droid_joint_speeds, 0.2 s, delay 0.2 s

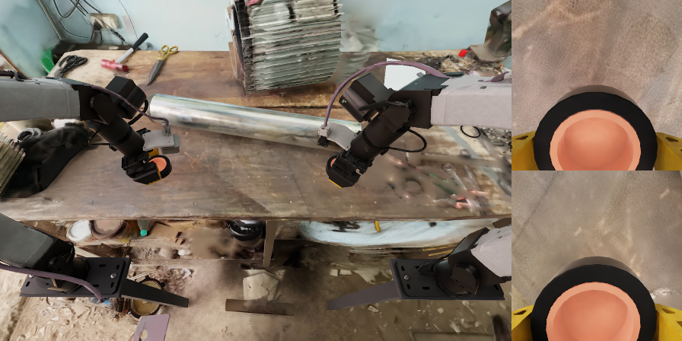R joints 37 90 59 -48 -4 -19, 239 -205 84, 11 19 -98, 83 -56 -2, 68. L joints -19 93 55 -46 12 53, 266 275 54, 4 -22 -97, -95 -30 3, 69. Camera -82 2 565, 55 1 -84, 1 -100 -1

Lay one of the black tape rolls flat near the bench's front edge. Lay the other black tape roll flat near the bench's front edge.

[0.04, 0.17, -0.09, 0.21, -0.02, -0.18, 0.50, -0.11, 0.06, -0.05, 0.09, 0.02, 0.13, 0.50]
